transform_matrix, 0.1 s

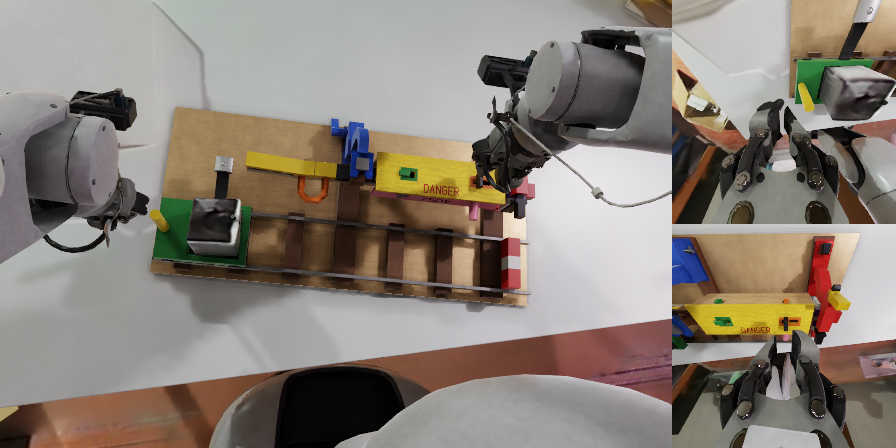R 401 -127 168, 0 0 -100, -9 -100 0, 20. L 345 369 150, 7 -1 -100, -11 -99 1, 0. Camera 155 195 868, 23 -14 -96, -3 -99 14
right matrix: 0.996 -0.091 -0.003 0.401 -0.091 -0.996 -0.003 -0.127 -0.003 0.004 -1.000 0.168; gripper: 0.020
left matrix: 0.991 -0.109 0.072 0.345 -0.108 -0.994 -0.014 0.369 0.073 0.006 -0.997 0.150; gripper: 0.000

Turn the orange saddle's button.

right matrix: 0.996 -0.091 0.008 0.397 -0.091 -0.995 0.048 -0.148 0.003 -0.049 -0.999 0.171; gripper: 0.007
